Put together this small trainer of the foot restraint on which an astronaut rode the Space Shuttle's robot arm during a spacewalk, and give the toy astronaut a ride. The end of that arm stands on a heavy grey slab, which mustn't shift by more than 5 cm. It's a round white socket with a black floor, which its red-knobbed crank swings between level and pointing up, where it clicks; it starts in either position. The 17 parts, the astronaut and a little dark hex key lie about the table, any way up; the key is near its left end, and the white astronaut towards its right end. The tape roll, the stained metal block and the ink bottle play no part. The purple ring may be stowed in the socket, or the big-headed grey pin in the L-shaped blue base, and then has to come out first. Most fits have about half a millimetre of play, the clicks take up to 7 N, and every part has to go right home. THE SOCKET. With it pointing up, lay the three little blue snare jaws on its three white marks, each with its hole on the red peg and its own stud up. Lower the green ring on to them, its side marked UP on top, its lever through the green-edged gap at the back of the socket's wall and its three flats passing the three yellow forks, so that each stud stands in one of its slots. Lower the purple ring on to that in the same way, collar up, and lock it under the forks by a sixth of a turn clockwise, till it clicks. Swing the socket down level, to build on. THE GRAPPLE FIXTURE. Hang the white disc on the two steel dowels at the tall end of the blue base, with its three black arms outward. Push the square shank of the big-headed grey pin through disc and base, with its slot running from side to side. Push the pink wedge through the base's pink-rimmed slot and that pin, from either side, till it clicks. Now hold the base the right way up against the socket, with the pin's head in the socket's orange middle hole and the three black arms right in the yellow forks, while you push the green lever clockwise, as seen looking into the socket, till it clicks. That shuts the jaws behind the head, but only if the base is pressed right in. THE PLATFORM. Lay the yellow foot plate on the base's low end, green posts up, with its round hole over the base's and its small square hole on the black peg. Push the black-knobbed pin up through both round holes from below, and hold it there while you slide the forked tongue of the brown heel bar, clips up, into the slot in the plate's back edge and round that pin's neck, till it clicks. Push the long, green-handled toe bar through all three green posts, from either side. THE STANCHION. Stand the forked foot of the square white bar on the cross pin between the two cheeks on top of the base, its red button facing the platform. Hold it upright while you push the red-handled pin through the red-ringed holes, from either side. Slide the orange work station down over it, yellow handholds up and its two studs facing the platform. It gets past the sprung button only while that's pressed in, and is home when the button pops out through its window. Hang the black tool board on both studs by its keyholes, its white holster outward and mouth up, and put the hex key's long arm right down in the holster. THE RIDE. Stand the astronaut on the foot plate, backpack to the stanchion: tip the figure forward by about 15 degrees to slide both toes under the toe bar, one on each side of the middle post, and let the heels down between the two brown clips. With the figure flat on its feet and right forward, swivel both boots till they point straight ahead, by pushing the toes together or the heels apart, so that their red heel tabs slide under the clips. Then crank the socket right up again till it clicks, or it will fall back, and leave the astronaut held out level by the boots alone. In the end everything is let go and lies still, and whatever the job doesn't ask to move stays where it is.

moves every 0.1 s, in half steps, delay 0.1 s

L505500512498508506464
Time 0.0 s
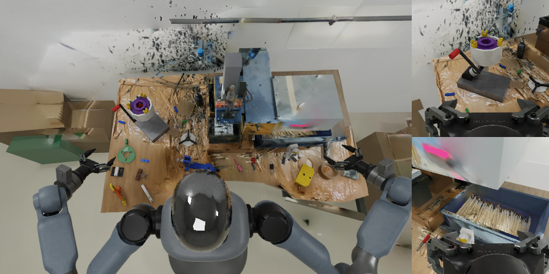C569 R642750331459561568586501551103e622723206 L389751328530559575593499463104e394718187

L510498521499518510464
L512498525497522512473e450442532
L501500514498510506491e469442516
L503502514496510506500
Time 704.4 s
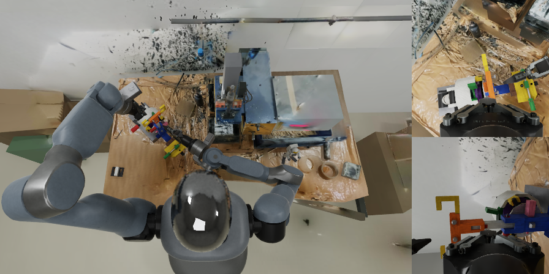C569 R448756362418513556511599493000e595761296 L437729364516595527558513420000e421616263

L511514507
L508516505498504502500
L508514503
L510512503498504502500
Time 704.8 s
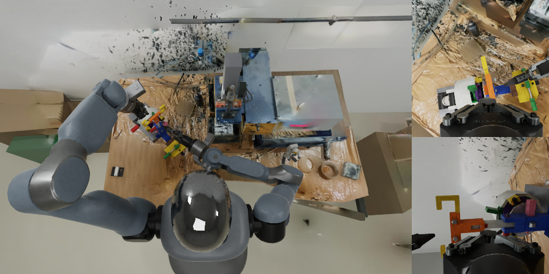C569 R448755362418513556511599493000e595761296 L438731365514596525556513418000e423616267

L510512503
L508510503
L508510503498502500500
L510510503
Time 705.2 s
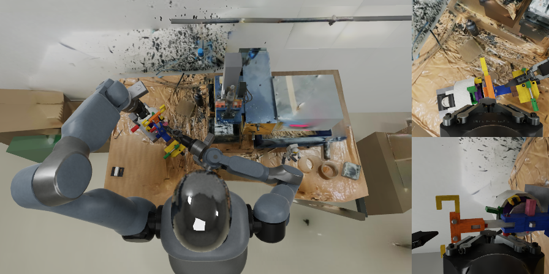C569 R448756362418513556511599493000e595761296 L439733366514596524555513418000e423616268

L508510503498504502500e493506513
L508508503
L508508503
L508510503498502500500
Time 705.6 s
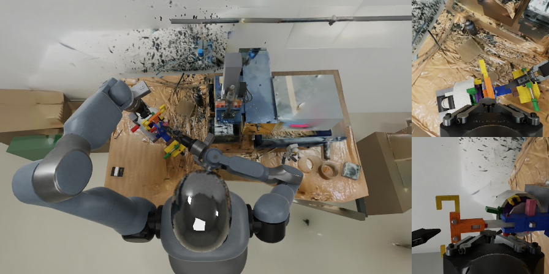C569 R448756362418513556511599493000e595761296 L440734367513596524553513417000e423617270

L508510503
L508510503498502502500
L508510503
L508508501
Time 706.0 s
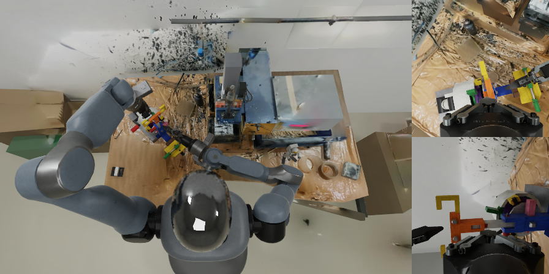C569 R448756362418513556511599493000e595761296 L441736368512597523552514416000e424617272

L504504500
L504502498
L504502498
L504502498
L504502498
L504502498
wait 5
L500504500498500500500
L500508502
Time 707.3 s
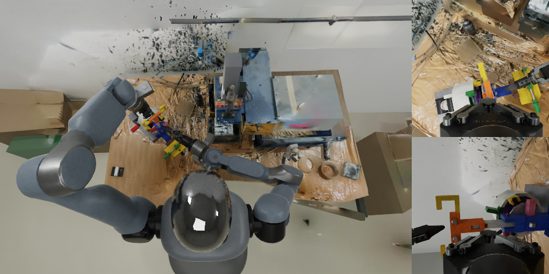C569 R448756362418513556511599493000e595761296 L442737367512597522552513416000e424617274

L500508504498500498500
L500508504
L500508504
L500508504500500500500
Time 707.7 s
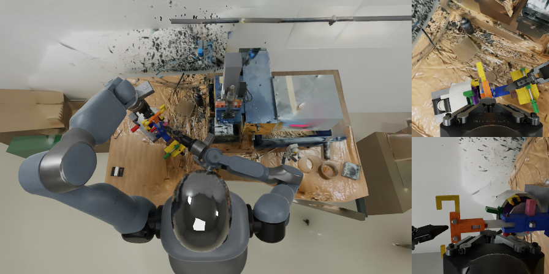C569 R448756362418513556511599493000e595761296 L442738367513597521552511416000e424617275

L500506504
L500504504
L498504504
L498506502
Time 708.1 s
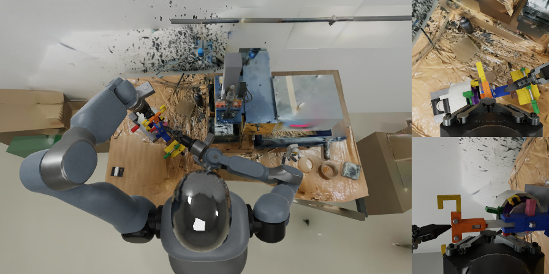C569 R448756362418513556511599493000e595761296 L442740368513597520552511415000e424618276

L498508500
L500510500
L500510500
L500508500
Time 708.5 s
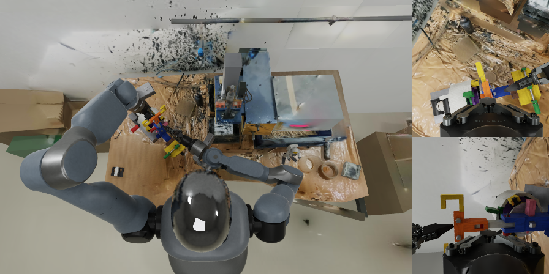C569 R448756362418513556511599493000e595761296 L442741368512597520552511415000e424618277

L498508500
L498508502
L498508500
L500508500
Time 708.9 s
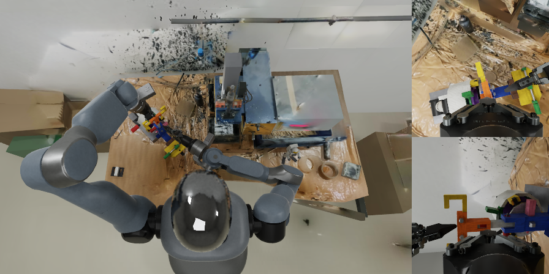C569 R448756362418513556511599493000e595761296 L442742368512597520552511415000e423618278

L500506500
L498506502
L498506500
L498508500
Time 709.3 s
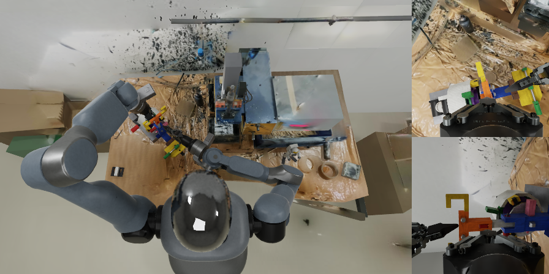C569 R448756362418513556511599493000e595761296 L442743368513597521552511415000e423619278

L498510498
L500512498
L500500500
L500500500500500500500
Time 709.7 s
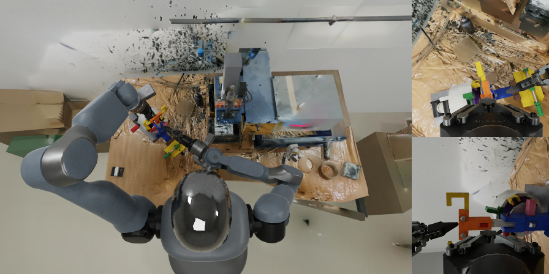C569 R448756362418513556511599493000e595761296 L442743369513597521552512416000e423619278

hold
hold
hold
hold
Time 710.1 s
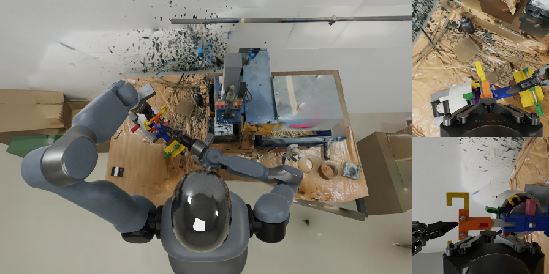C569 R448756362418513556511599493000e595761296 L442743369513597521552512416000e423618277

L489462487502498498500
L478424474504496498500
L481438487506496500500
L492478499
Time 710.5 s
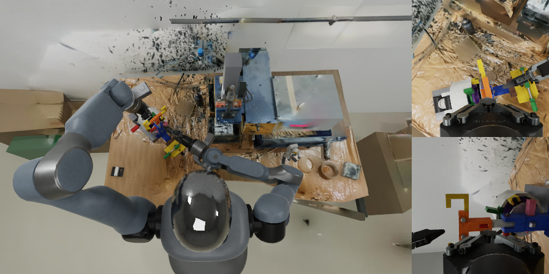C569 R448756362418513556511599493000e595761296 L440733366513596523554513417000e423617271

hold
hold
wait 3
L490494495502498498530
L483490487502496498530
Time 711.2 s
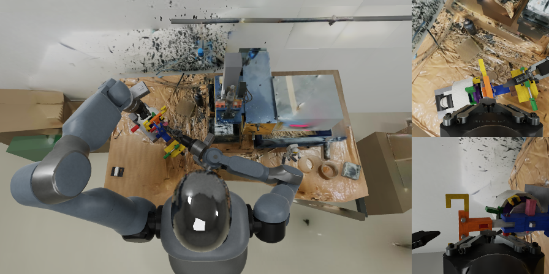C569 R448756362418513556511599493000e595761296 L439733365513596523554513417003e422616269

L481490481502494498524
L480490479504494498508
L479490482504494496500
L481488481504496496500
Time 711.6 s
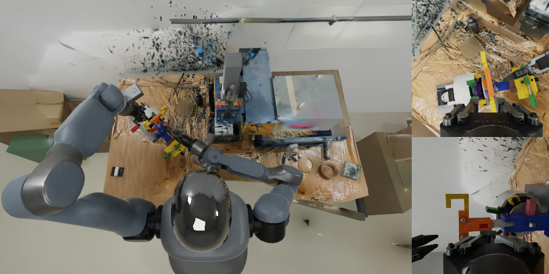C569 R448756362418513556511599493000e595761296 L434731362514595526558513420029e420616262

L481488481504496496500
L483498481504496498500e500498472
L481508481504494498500e500498478
L481512481504494498500
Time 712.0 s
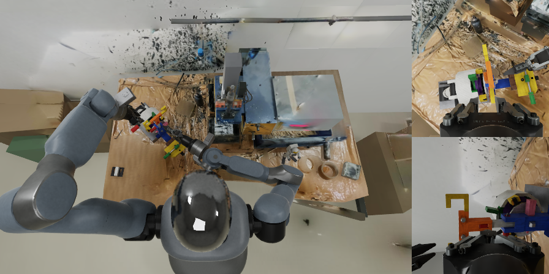C569 R448756362418513556511599493000e595761296 L430730358515594529561514422029e417617256

L481512481504494496500
L481512481504496496500
L481510481504496498500
L481510481504494498500
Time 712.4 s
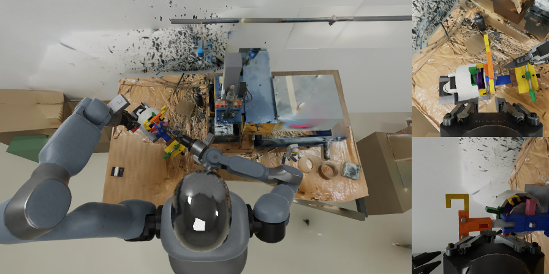C569 R448756362418513556511599493000e595761296 L426732355517593532564514425029e415617252

L489508487
L489510487502496498500
L485510487504496498500
L481514483504496496500
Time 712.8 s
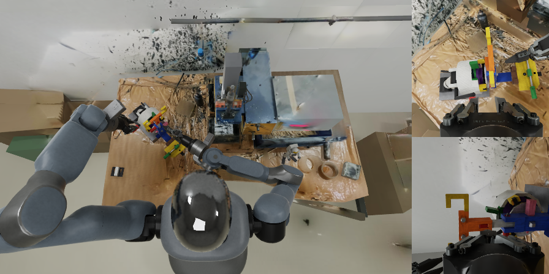C569 R448756362418513556511599493000e595761296 L423734352517592534567515427029e413618249

L481514483504496496500
L481514483504494498500
L483514483504496498500
L483516483504496498500
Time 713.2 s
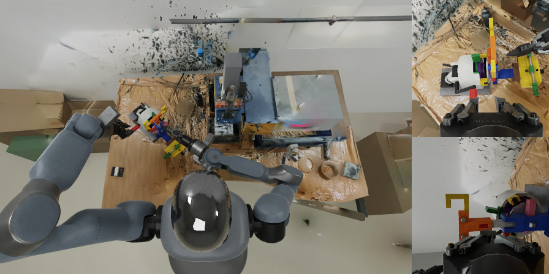C569 R448756362418513556511599493000e595761296 L419737349518591537570515430029e410620245

L487510489
L489510489502496498500
L485512487504496496500
L483516483504496496500
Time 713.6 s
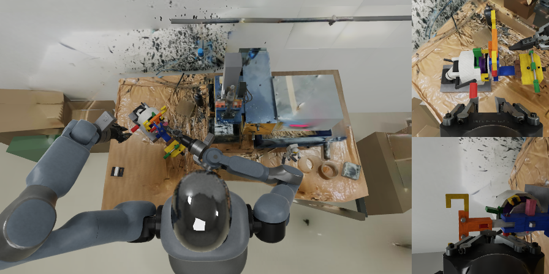C569 R448756362418513556511599493000e595761296 L415740346518590540572515432029e408621241

L483516483504496498500
L483516483504494498500
L483516483504494498500
L483514485504496498500
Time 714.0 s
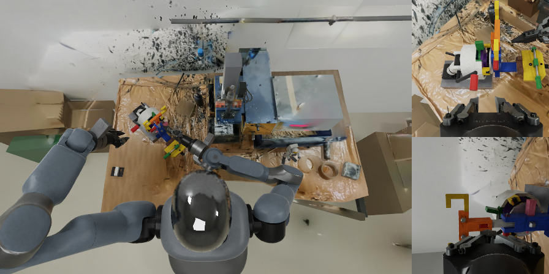C569 R448756362418513556511599493000e595761296 L411743343518589543575516436029e406623238

L489510489
L487510489502496498500
L485514487504496496500
L483518485504494496500
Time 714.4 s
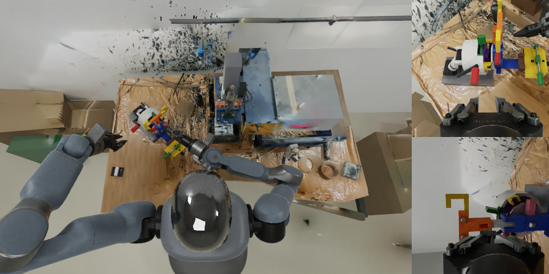C569 R448756362418513556511599493000e595761296 L409745341519588544576515437029e405624236

L483518485504494498500
L485516485504496498500
L485516485504496496500
L483516485504494496500
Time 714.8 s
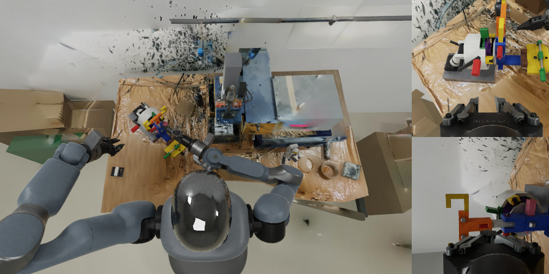C569 R448756362418513556511599493000e595761296 L405749338519586547579515440029e403626234

L489512491
L491512491502496498500
L487514487504496498500
L485518485504494498500
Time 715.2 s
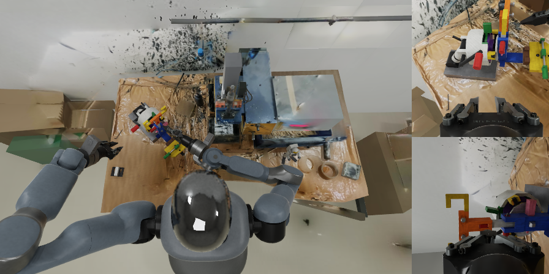C569 R448756362418513556511599493000e595761296 L402752335519585550581515443029e402627232

L485520485504494498500
L487520485504494496500
L487518485504494496500
L485518487506494498500
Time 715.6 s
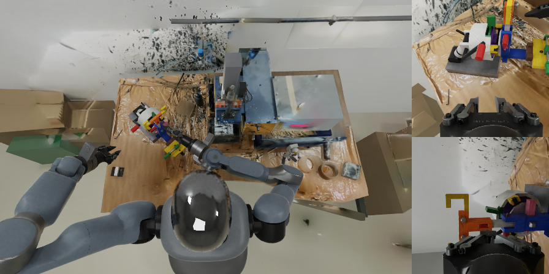C569 R448756362418513556511599493000e595761296 L399756332519583552584514447029e400629231

L489512491
L493514488502496498500
L491518489504496496500
L489522487504494496500
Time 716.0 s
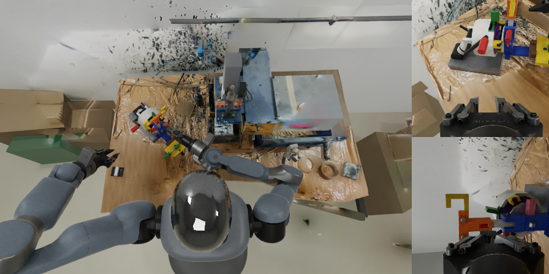C569 R448756362418513556511599493000e595761296 L397759330519582555585514450029e399630230

L487520487504494498500
L487520487506494498500
L489522487506494496500
L489522487504494496500
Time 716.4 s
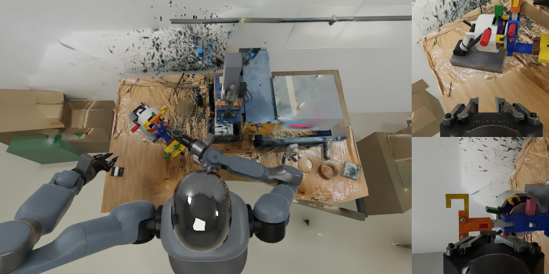C569 R448756362418513556511599493000e595761296 L394764326519579558588513454029e396632229

L489514491502494498500
L489514493504494498500
L489518491506494498500
L489524487504494496500
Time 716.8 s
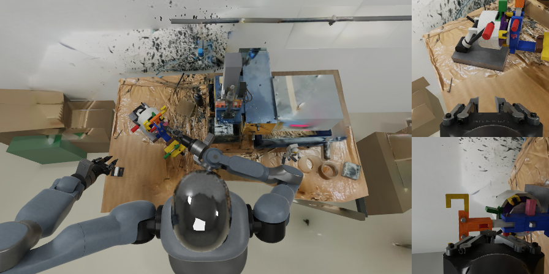C569 R448756362418513556511599493000e595761296 L392768324518577561590512458029e393634229

L487522487504494496500
L485520489504494498500
L485522487504494498500
L487522487506494498500
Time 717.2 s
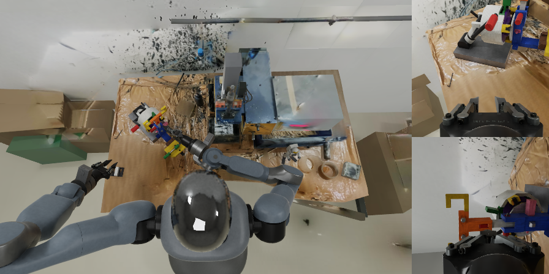C569 R448756362418513556511599493000e595761296 L390772322518576563592511461029e390637230

L489516491504494498500
L489514493502494498500
L487518493504494498500
L487522487506494498500
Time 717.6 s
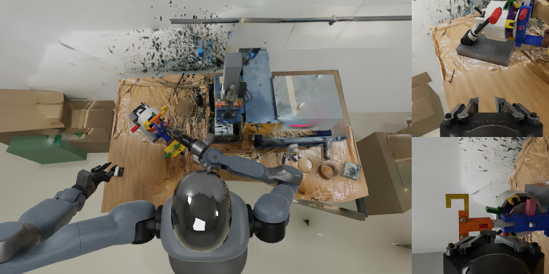C569 R448756362418513556511599493000e595761296 L388776319517573566593510466029e387640230

L487522487504494496500
L485522487504492496500
L485522489506492498500
L487524487504494498500
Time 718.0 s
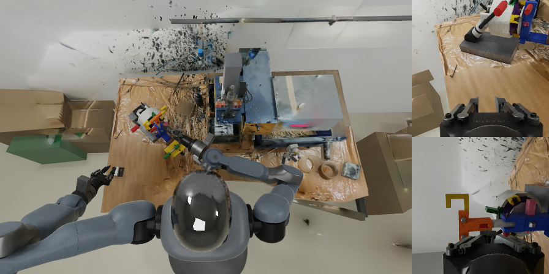C569 R448756362418513556511599493000e595761296 L386781317516571569595509470029e384643231

L489516491
L487514493504496498500e489522483
L487518491506494498500e486528479
L487522489506492498500
